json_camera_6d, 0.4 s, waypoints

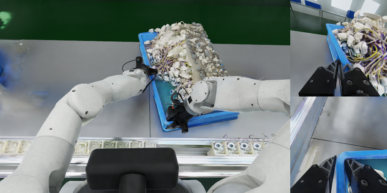R 102 126 850, -50 55 67, -18 -82 54, 17. L 9 -157 1041, 25 -41 88, 96 2 -27, 0. Camera 850, 3 -55 -84
{"right": {"position": [0.102, 0.126, 0.850], "rotation": [-0.849, -0.143, -0.509, -0.184, -0.822, 0.538], "gripper": 0.017}, "left": {"position": [0.009, -0.157, 1.041], "rotation": [-0.094, -0.911, -0.401, 0.963, 0.019, -0.268], "gripper": 0.000}}

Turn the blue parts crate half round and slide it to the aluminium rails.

{"right": {"position": [0.120, 0.144, 0.842], "rotation": [-0.847, -0.112, -0.520, -0.232, -0.802, 0.550], "gripper": 0.013}, "left": {"position": [0.057, -0.144, 1.029], "rotation": [-0.082, -0.913, -0.399, 0.949, 0.051, -0.312], "gripper": 0.000}}
